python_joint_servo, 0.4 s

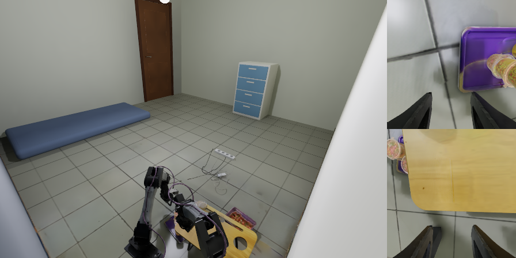R joints 62 102 72 -46 8 66, 200 88 99, 24 15 -96, -7 -98 -17, 40. L joints 29 144 95 -46 11 43, 378 405 -92, 0 -21 -98, -24 -95 20, 40. Camera -334 -338 1061, 73 52 -44, 58 -82 0
right.servo_j([1.074, 1.772, 1.253, -0.800, 0.144, 1.147])
right.gripper.move(0.040)
left.servo_j([0.507, 2.520, 1.650, -0.801, 0.185, 0.754])
left.gripper.move(0.040)

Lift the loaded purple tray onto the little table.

right.servo_j([1.104, 1.837, 1.307, -0.787, 0.143, 1.197])
left.servo_j([0.505, 2.633, 1.770, -0.913, 0.183, 0.776])
